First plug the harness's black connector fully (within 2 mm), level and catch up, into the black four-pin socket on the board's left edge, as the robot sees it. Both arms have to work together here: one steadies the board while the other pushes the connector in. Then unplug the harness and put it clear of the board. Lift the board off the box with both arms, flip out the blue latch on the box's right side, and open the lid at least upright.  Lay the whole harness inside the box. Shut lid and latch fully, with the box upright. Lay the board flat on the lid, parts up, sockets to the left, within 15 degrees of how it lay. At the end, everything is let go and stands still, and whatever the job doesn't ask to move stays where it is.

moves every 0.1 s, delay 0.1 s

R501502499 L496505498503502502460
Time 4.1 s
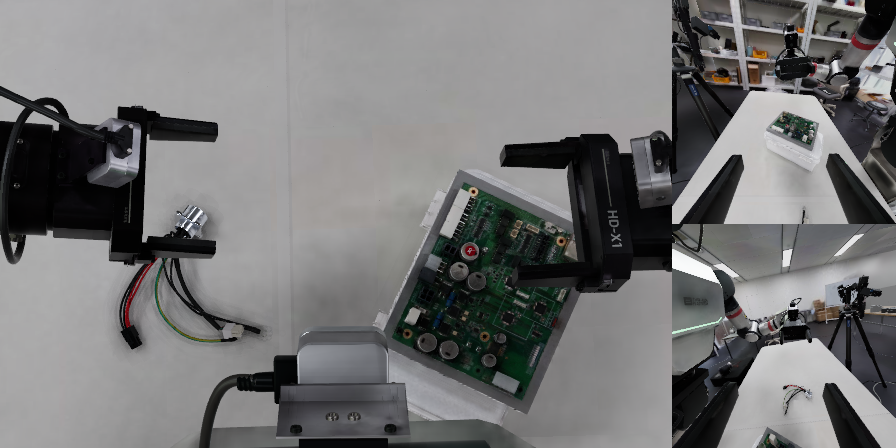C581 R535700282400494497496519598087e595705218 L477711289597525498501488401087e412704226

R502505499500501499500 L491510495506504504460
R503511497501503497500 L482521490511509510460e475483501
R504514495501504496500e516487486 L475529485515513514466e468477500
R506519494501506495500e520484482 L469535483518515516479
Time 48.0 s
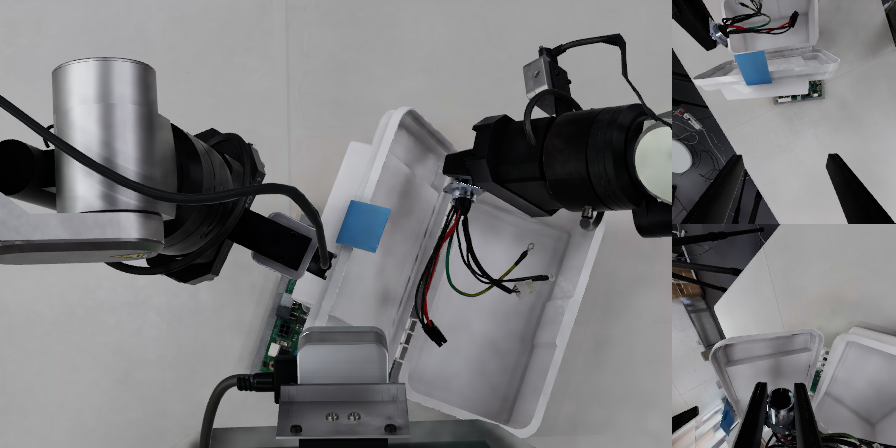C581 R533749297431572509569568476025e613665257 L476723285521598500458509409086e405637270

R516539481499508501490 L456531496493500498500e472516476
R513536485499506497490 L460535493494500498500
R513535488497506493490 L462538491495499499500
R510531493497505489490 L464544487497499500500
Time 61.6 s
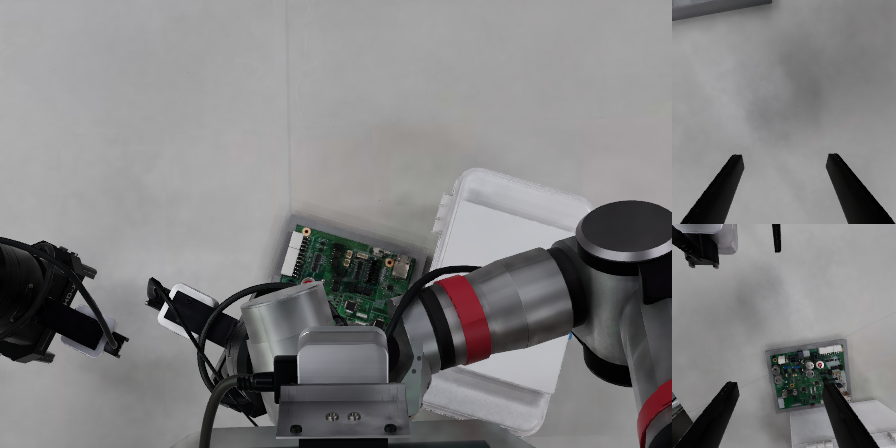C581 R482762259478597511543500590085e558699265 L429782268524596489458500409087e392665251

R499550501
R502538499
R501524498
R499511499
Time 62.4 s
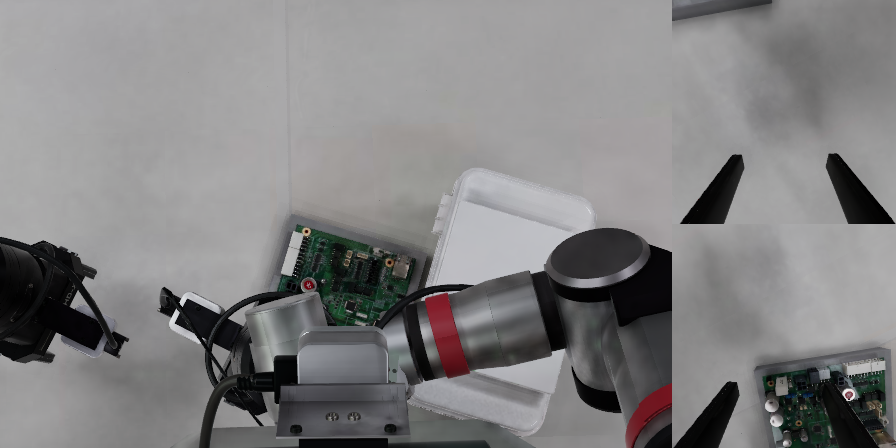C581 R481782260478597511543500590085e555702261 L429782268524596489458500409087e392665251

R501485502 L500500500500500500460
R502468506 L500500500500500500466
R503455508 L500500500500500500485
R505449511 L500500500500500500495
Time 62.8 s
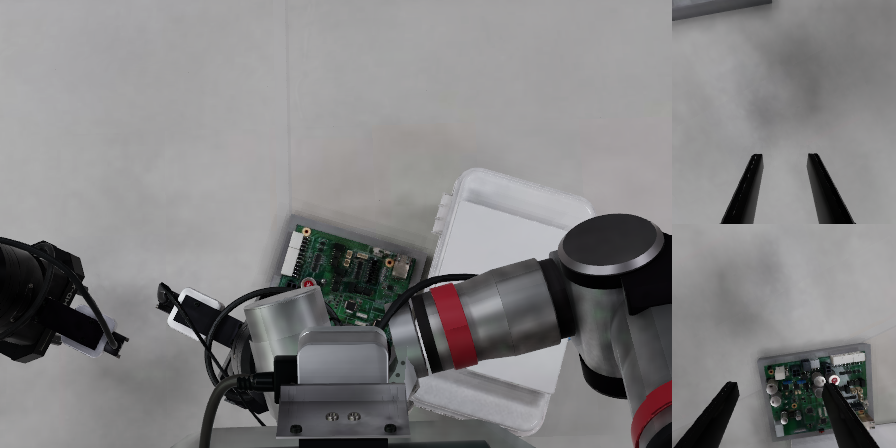C581 R482772260479597511543500590085e557699265 L429782268524596489458500409043e392665251

R510449511
R521459511501499503500e525474522
R531469511502499504500e537472519
R545482510502498504500
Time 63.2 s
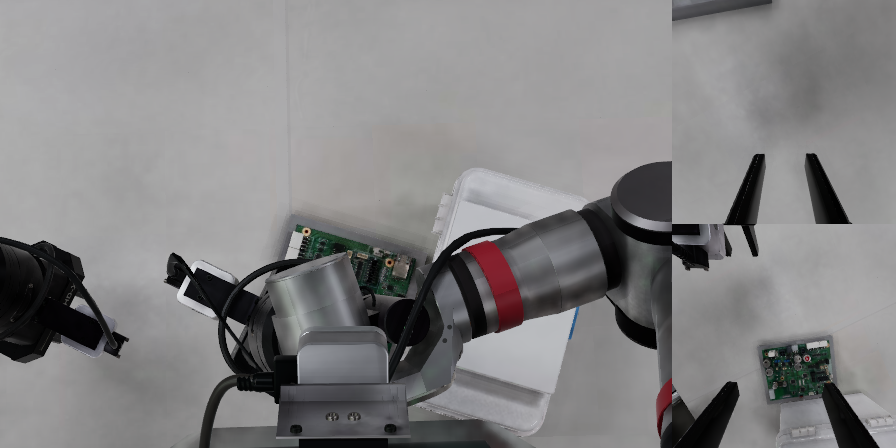C581 R489753265476596511542500591085e566690272 L429782268524596489458500409040e392665251

R551491508502497505500
R557497508502497505500 L504500500
R559498507502497505500 L507500500500500501500
R560499504502498505500 L515499500501500502500
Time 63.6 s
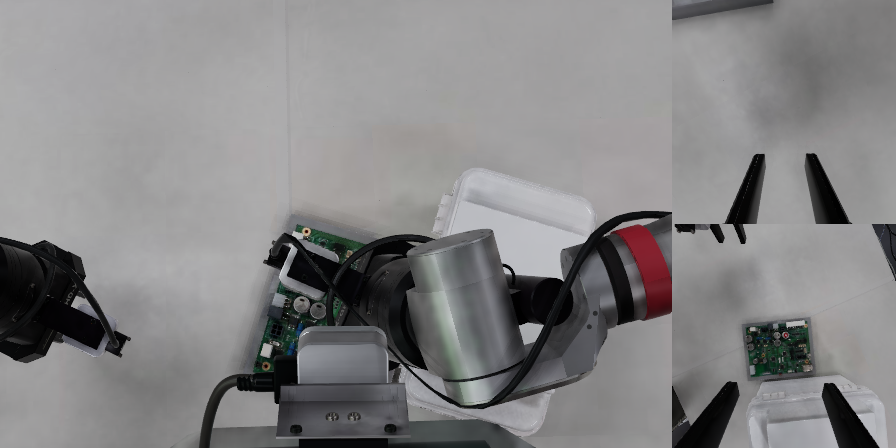C581 R511749270468594513538500592085e592679270 L429782269524597489458500409040e392665252

R560500501502498505500 L521499500501499503500
R560501497502498505500 L530498500501499503500
R560501494502498505500e540455454 L535498501502498504500
R560502489502497504500e530456455 L540498502502498505500
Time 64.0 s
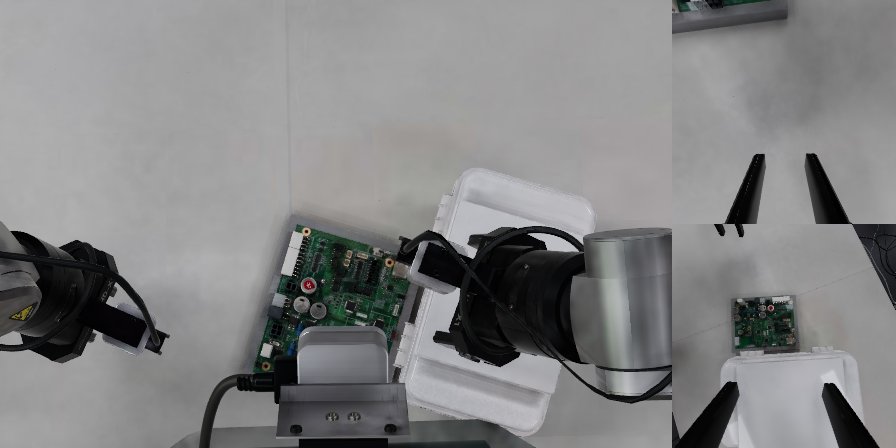C581 R535749271459590515534500594085e615661255 L439782269518598491462499408040e395668255

R560502487502498504500 L542498502503499505500
R557503485501499505500 L543497502503499504500e519522506
R556504483501499504500 L542498501502498504500e521524506
R545510487502499506500 L541499501502497504500
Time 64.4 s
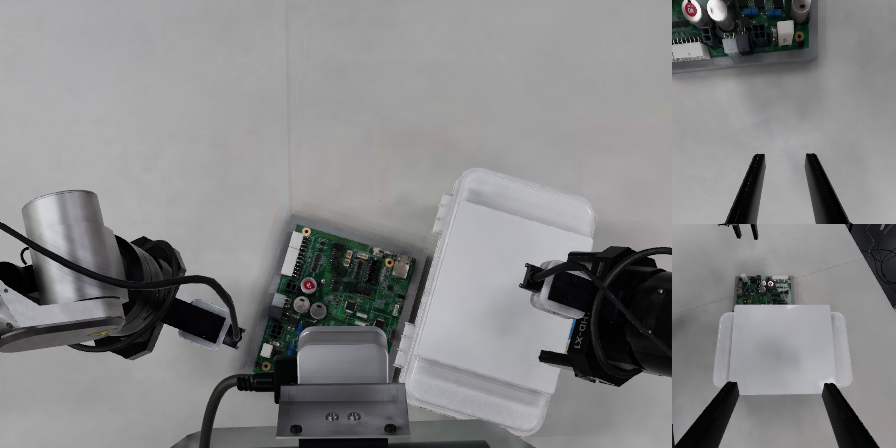C581 R559749266451586515530500596085e624645242 L455781270510599495465499406040e403676259

R534516491503499508500 L542498501502498504500
R520527495504499511500 L540497502503498504500
R510536497504499513500 L538498503503498504500
R501542499504500515500 L531499502502498504500
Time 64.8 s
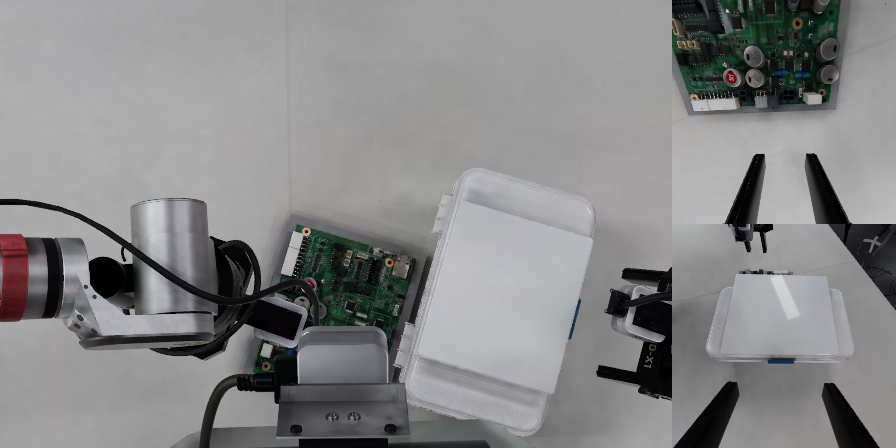C581 R571758264438576518528500596085e623648242 L471781270503600498469499405040e415684264

R496546501505500516500 L525499503502498503500
R495535501504500512500e488554494 L517499503
R497523500503501507500e491536490 L511499502501500501500
R499511501502501503500 L505499502
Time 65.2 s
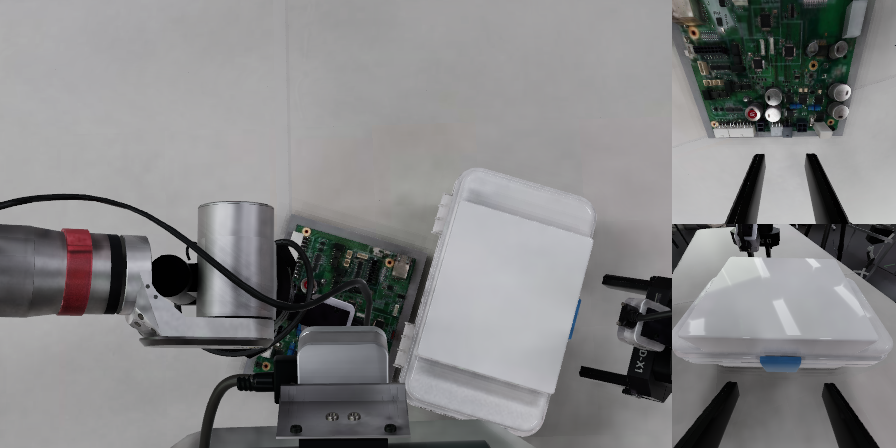C581 R570773264424561522528500596085e619669243 L481781271500600500471500404040e424688266

R500504500 L502499502
L500500502
hold
hold
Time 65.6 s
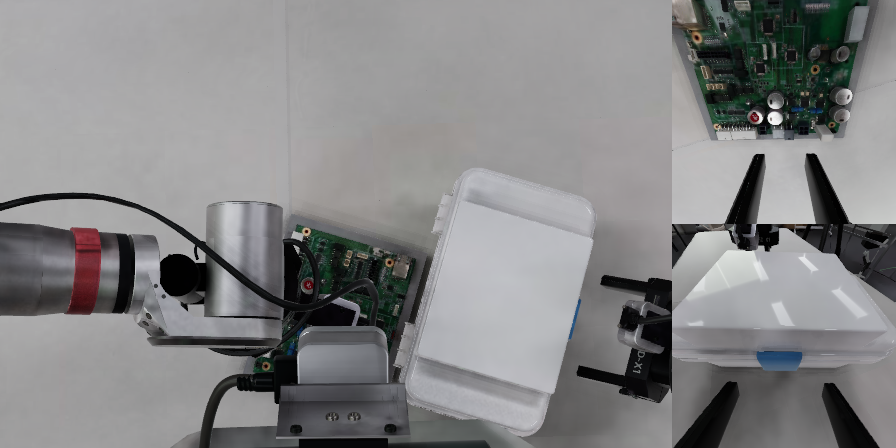C581 R570775264424560523528499596085e618673242 L481781271499600500471500404040e425688266

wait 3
L500507500
L500515500501499501500
L499518498
L500517497
L500513498
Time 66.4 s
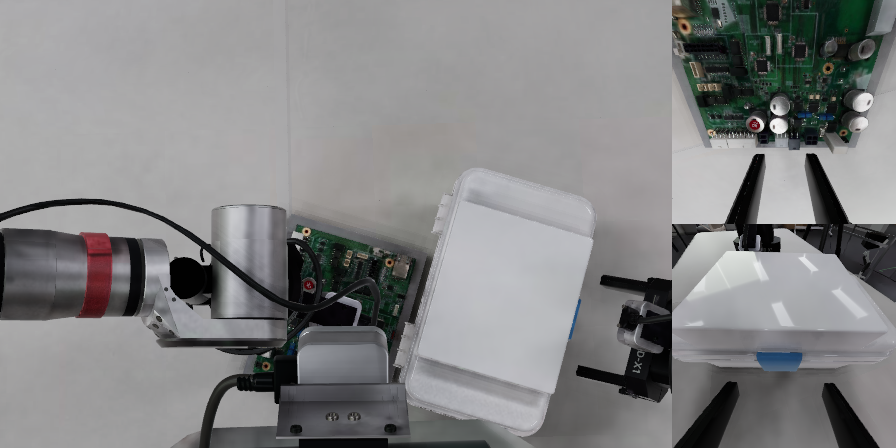C581 R570775264423560523528499596085e618673242 L482786272498600501472501404040e427690265

L500511497
L499506498
L499502498
hold
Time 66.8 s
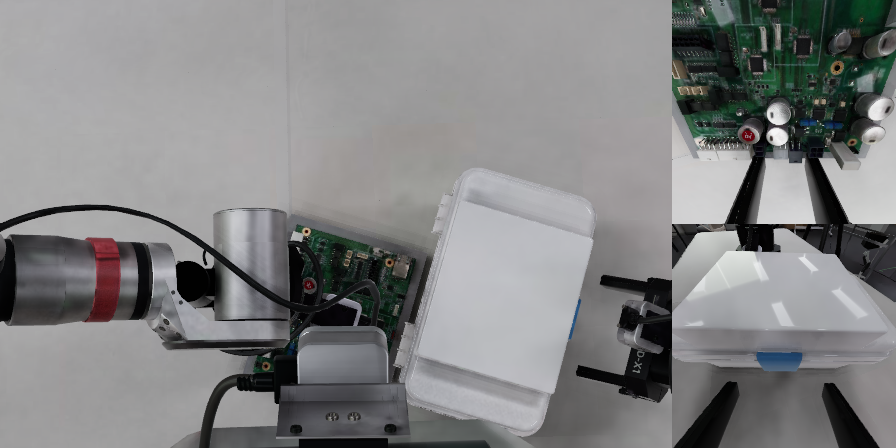C581 R570775264423560523528499596085e618673242 L482789272498600501472501404040e429692264

L499501498
L499501498
hold
hold
L498500500
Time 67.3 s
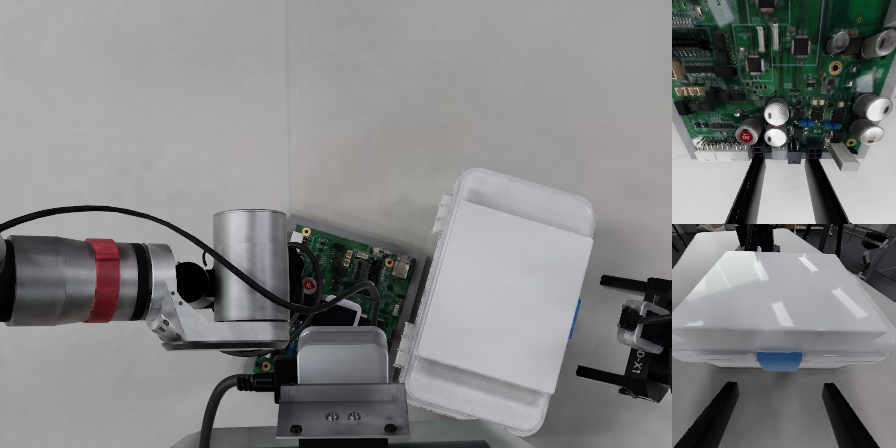C581 R570775264423560523528499596085e618673242 L482789272498600501472500404040e429692264

L496502501
L495503501
L495504501
L496504502
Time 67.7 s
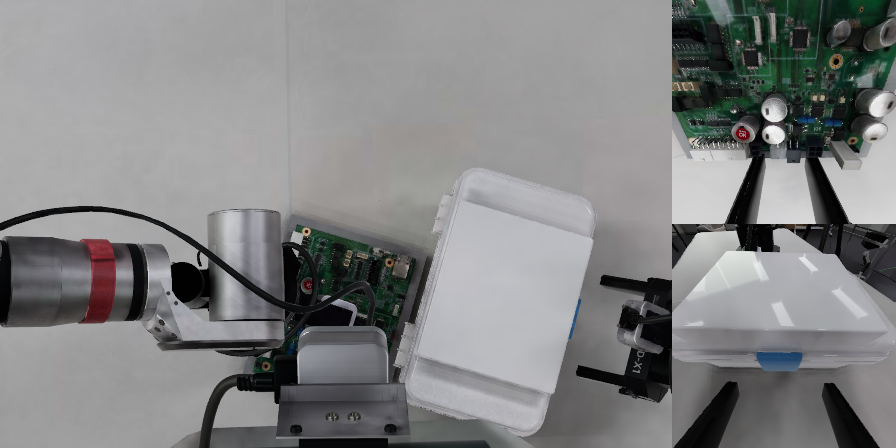C581 R570775264423560523528499596085e618673242 L481790272499600501472500404040e428692264

L495504502
L493502502
L492500503
L491499503
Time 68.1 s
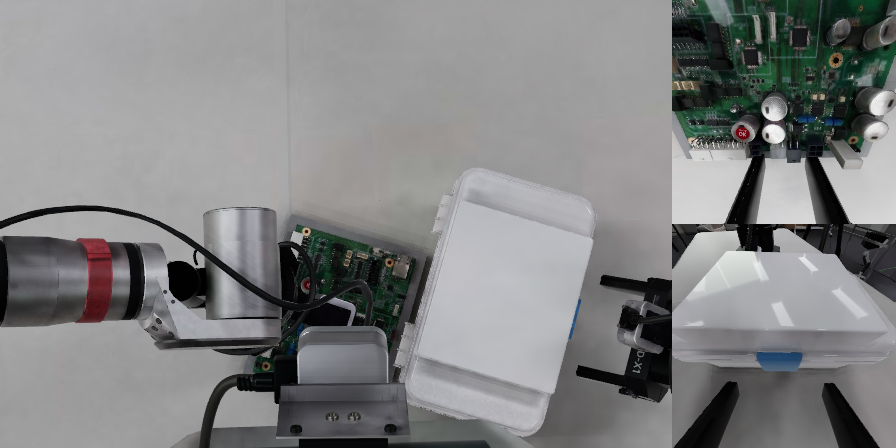C581 R570775264423560523528499596085e618673242 L480790272500600501472500404040e427692264

L492500502
L496502501
L496503501
L495504501
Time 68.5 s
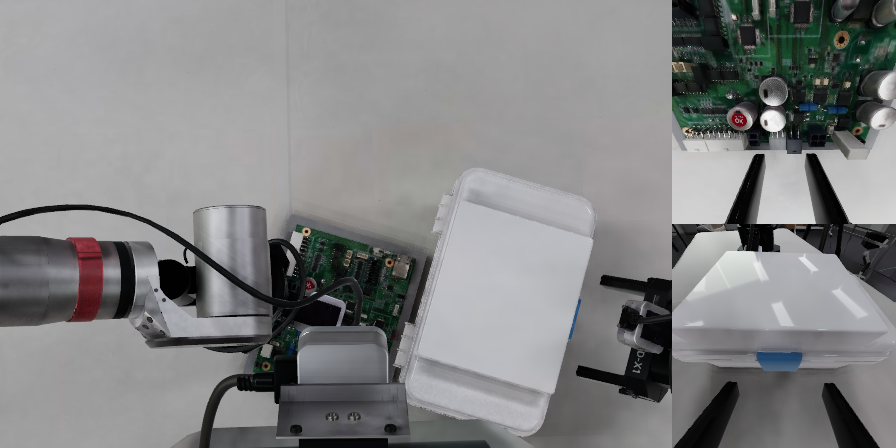C581 R570775264423560523528499596085e618673242 L477790273499600501472501404040e426691264

L496504501
L498503501
L499503501
L500503500
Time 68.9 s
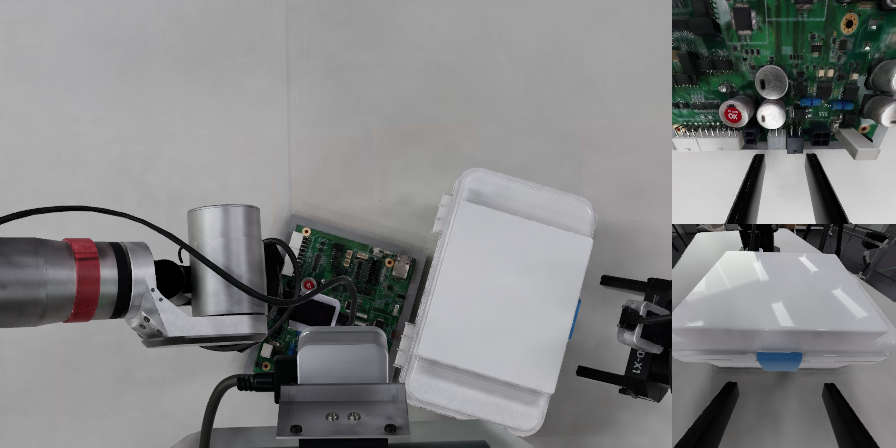C581 R570775264423560523528499596085e618673242 L476792273498600501472500404040e426692263

L500504500
L500504500
L500503500
L500502500
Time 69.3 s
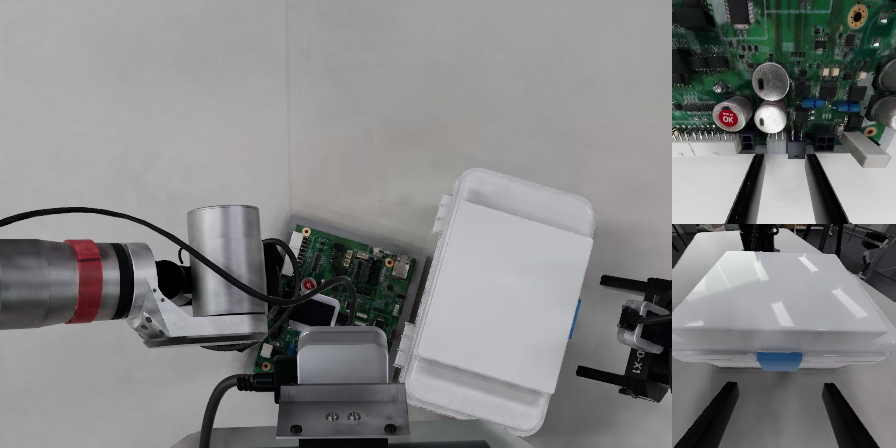C581 R570775264423560523528499596085e618673242 L476793273498600501472500404040e426692263

L500503500
L500503500
L501503500e497497502
L501502500e497497502
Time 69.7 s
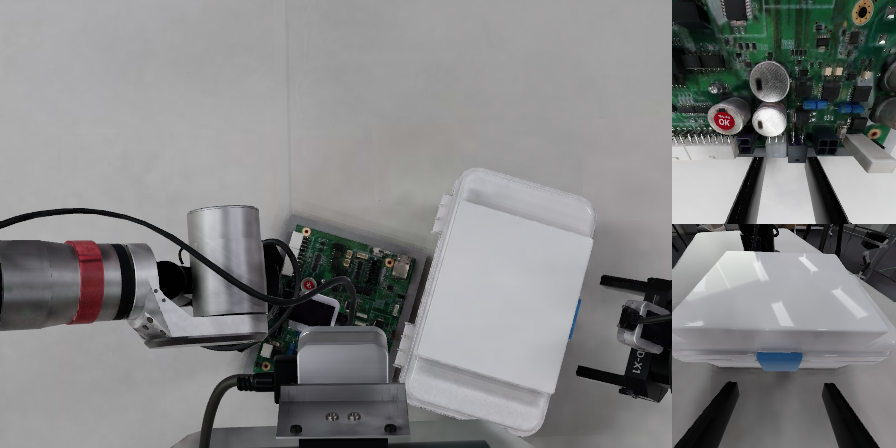C581 R570775264423560523528499596085e618673242 L476794273498600501472500404040e426692263

L500501500e496498501
L500500500e495498500
L500499500
L500493499
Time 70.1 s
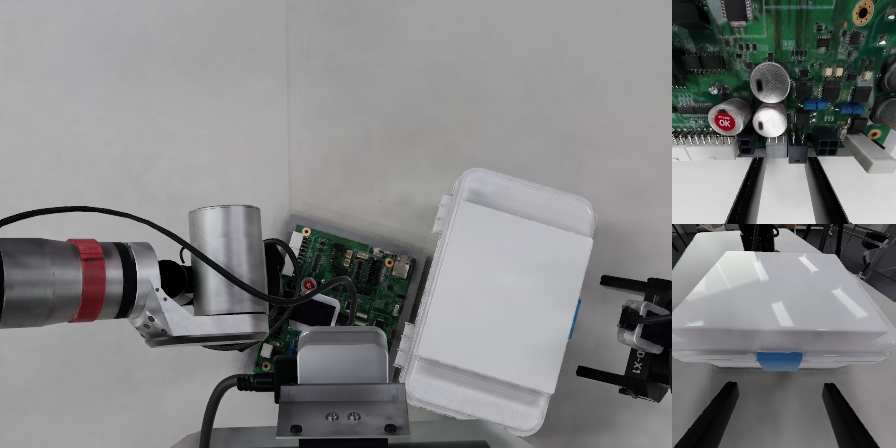C581 R570775264423560523528499596085e618673242 L476794273498600501472500404040e426692264

L500487499
L503486501500500499500
L505487501
L508493499
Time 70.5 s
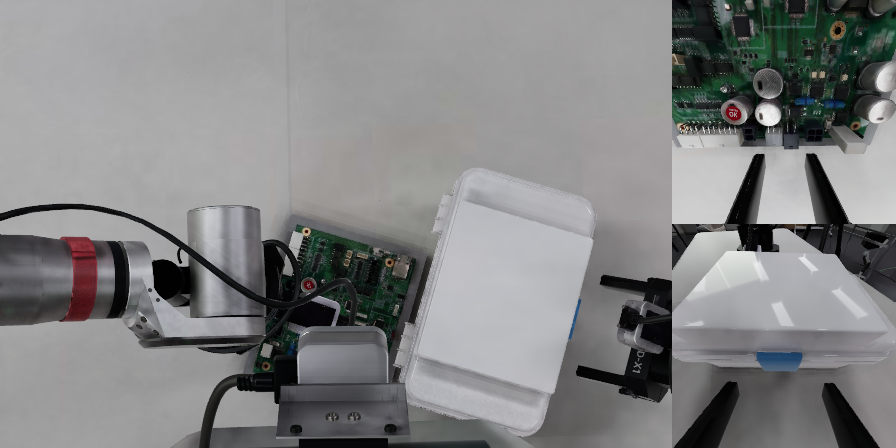C581 R570775264423560523528499596085e618673242 L477789272499600501472500404040e425691264

L512498498
L513499498
L512499499
L507499500
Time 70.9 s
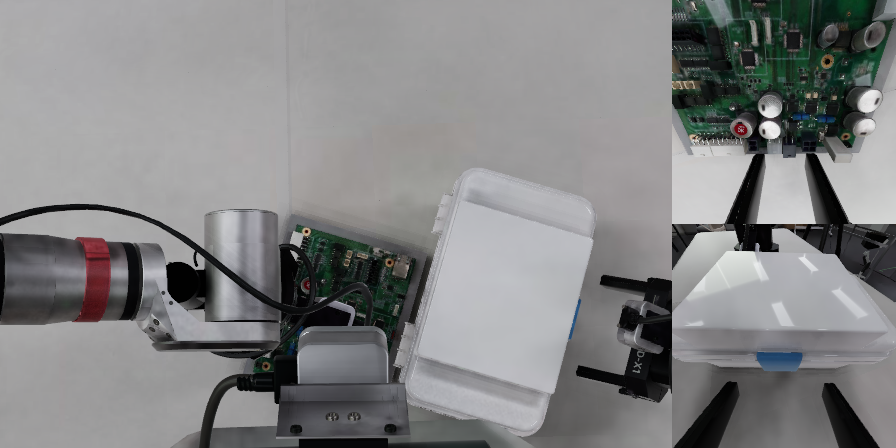C581 R570775264423560523528499596085e618673242 L481788271499600500472500404040e427691265

L503499501
L500500502
L500500502
L500499502
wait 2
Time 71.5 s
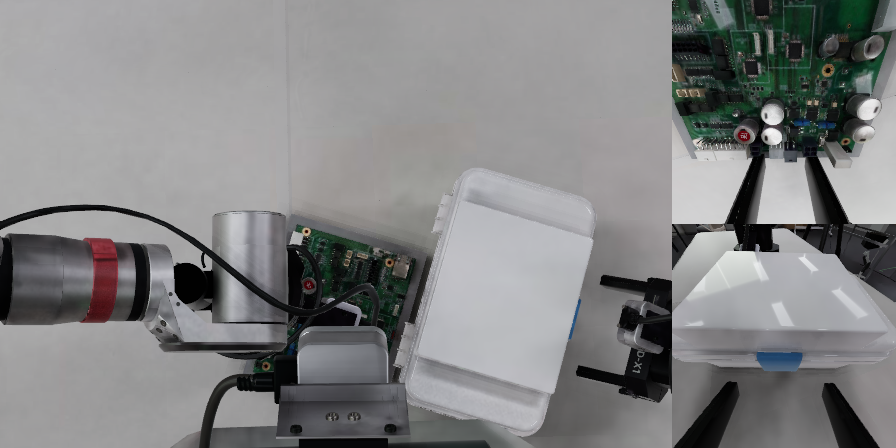C581 R570775264423560523528499596085e618673242 L482788271499600500472500404040e428691265

hold
hold
L501501501500500499482
L503502501500500499482
L501502500499500500490
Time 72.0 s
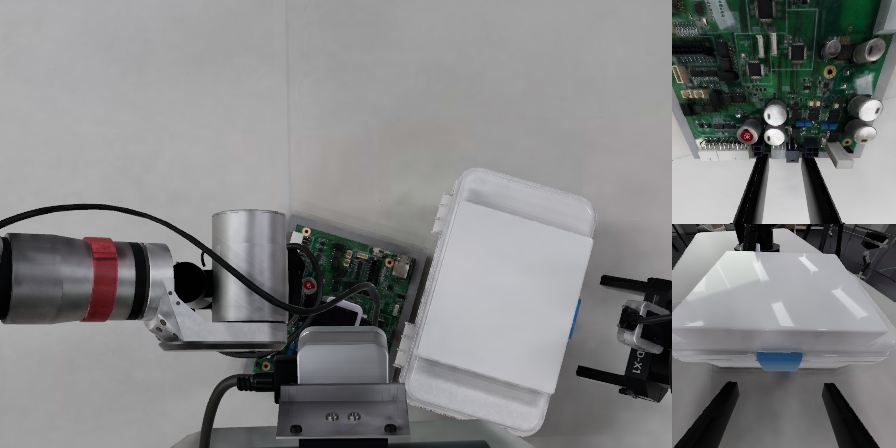C581 R570775264423560523528499596085e618673242 L482788271500600501472501404030e428691265

L501502500500500500494
L501501500500500500494
L501501500500500500494
L500501500500500500504
